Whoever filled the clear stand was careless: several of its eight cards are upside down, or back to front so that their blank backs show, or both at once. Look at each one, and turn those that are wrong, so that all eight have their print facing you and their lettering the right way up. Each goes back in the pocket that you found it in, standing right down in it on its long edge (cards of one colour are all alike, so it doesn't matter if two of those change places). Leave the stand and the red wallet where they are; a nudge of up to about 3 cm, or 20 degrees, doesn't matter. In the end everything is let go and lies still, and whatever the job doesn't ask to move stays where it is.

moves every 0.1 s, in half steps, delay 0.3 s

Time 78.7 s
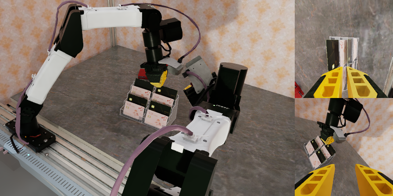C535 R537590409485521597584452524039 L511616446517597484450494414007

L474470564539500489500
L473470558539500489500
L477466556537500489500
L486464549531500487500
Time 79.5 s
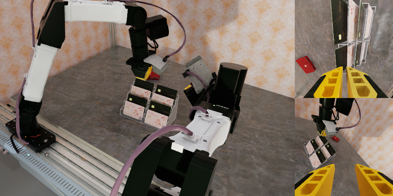C535 R537590409485521597584452524039 L499616457512599508450513414007

L498494526510500495500
L498494526510500495500
L498494524510500495500
L498494524509500495500
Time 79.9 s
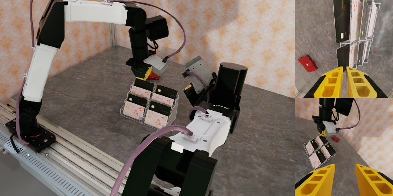C535 R537590409485521597584452524039 L499617459512599510450515415007

L498494522509500495500
L498494522509500495500
L498494522509500495500
L498492520507500495500
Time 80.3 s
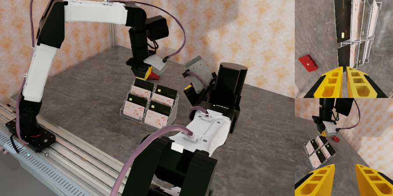C535 R537590409485521597584452524039 L499617459512599511450516415007

L499486514507500495500
L501484508505500494500
L500484502
L500484498
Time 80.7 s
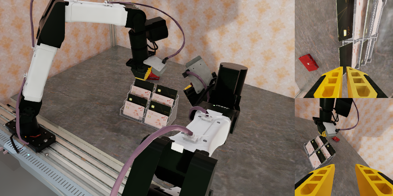C535 R537590409485521597584452524039 L499619461512598513450517415007

L500490498
hold
hold
hold
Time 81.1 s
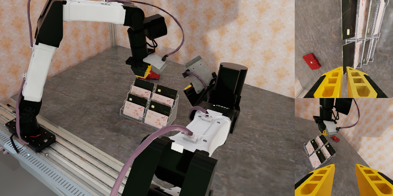C535 R537590409485521597584452524039 L499617462514598515450520416007

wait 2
L500514502498500504517
L501524506497500506517
L503530508497498508509
L501536508495498510500
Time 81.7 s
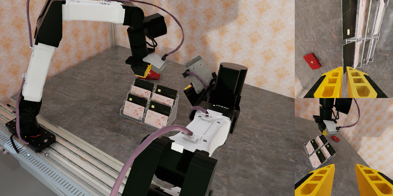C535 R537590409485521597584452524039 L499616462515598515450520416010

L501542506495498512500
L501544506495500512500
L504540504495500510500
L504538504495500510500
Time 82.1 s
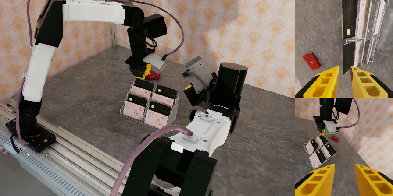C535 R537590409485521597584452524039 L499617462514598515450520416023

L504538504495500510500
L504536504497500508500
L504532504497500508500
L504526504497500506500
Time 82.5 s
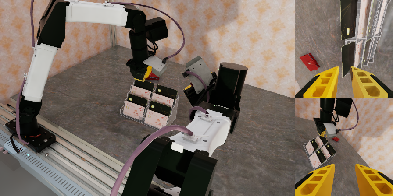C535 R537590409485521597584452524039 L499620462512598514450518415023

L502526504497500506500
L504526504497500506500
L504526504497500506500
L502524504497500506500
L504514504
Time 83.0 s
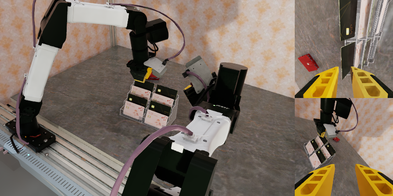C535 R537590409485521597584452524039 L499621462511599513450517415023

L504502502
L504494502
L504494500
L502496500
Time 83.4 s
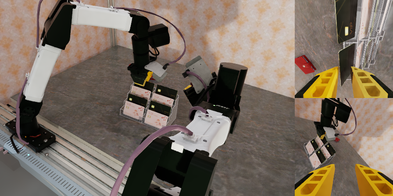C535 R537590409485521597584452524039 L499625463507599512449514415023

hold
hold
hold
L491502487494500503495
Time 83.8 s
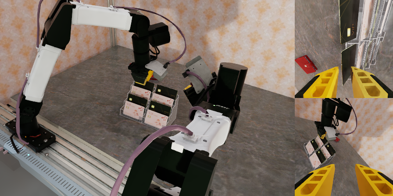C535 R537590409485521597584452524039 L499624463508599513449515415023

L484504474486500505495
L479506466481500508494
L474506459477500510494
L477504464479500508494
L483504470483500507495
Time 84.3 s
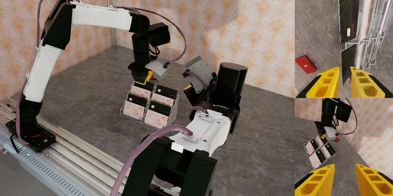C535 R537590409485521597584452524039 L499624463508599512449514415018

L486502477488500505495
L490502481490500503495
L489502483492500503495
L489502485492500503495
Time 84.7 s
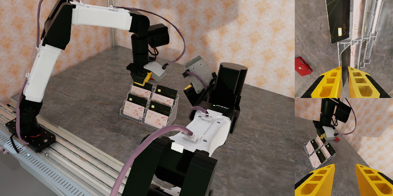C535 R537590409485521597584452524039 L497624460506600507449509415009

R500500500495500514500 L493502487494500503500
R498500502488498527500 L497504494
R494498503482498541500 L496488496500500498500
R490492503480496548500 L496472496501500492500
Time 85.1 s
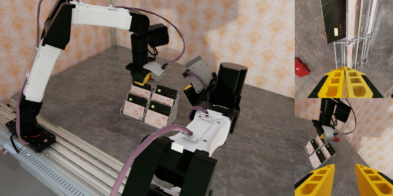C535 R537590409485521597584452524039 L497624459505600505449507414000

R482484502481494553500 L496446496505500486507
R476484502481494555500 L494418495508500479500
R470480503481494557500 L494396495513504469500
R467482505479492556500 L493388493516508461500
